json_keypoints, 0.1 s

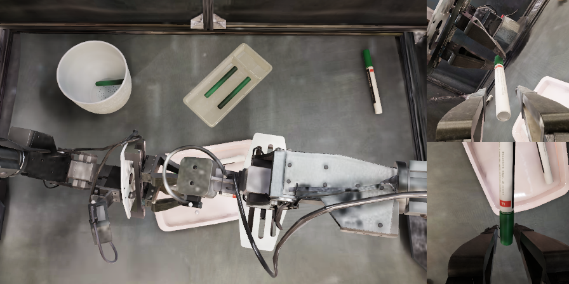R 54 -80 130, 0 1 -100, 99 -15 0, 14. L 67 17 127, -17 -98 0, -57 10 -82, 31. Camera -3 -5 703, 25 -1 -97, 1 -100 1
{"right": {"points": [53.9, -81.5, 250.5, 37.0, -77.8, 130.6, 70.3, -82.9, 130.4]}, "left": {"points": [88.1, 135.0, 127.1, 52.7, 19.4, 105.9, 81.9, 14.3, 147.8]}}

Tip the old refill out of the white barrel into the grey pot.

{"right": {"points": [53.9, -81.7, 250.5, 43.7, -79.0, 130.5, 63.4, -82.1, 130.4]}, "left": {"points": [88.0, 135.0, 127.1, 61.6, 17.9, 118.7, 73.0, 15.8, 135.1]}}
